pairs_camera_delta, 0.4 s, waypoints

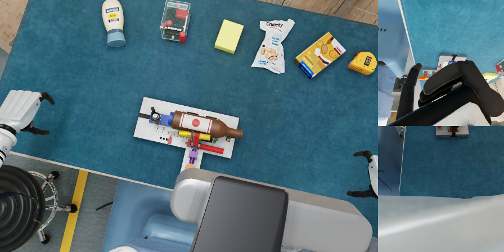R 434 128 927, -56 1 83, 26 -95 19, 91, tips -32 50 140, -34 155 136, -30 80 72, -46 83 67, -64 89 60. L -382 -24 958, 57 21 79, 9 -98 19, 72, tips 36 59 138, 39 144 136, 32 81 71, 49 85 65, 65 90 57. Camera 1125, 0 -19 -98

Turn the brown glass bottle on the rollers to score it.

R: position x=+7 y=+2 z=+0 rotation rx=-0.1 ry=+0.6 rz=+0.2 grip=+5 thumb thumb_x=+0 thumb_y=+0 thumb_z=+0 index index_x=+0 index_y=+0 index_z=+0 | L: position x=+0 y=+0 z=+0 rotation rx=+0.0 ry=-0.1 rz=+0.0 grip=+4 thumb thumb_x=+0 thumb_y=+1 thumb_z=+0 index index_x=+0 index_y=-1 index_z=+0 ring ring_x=+0 ring_y=+0 ring_z=+0
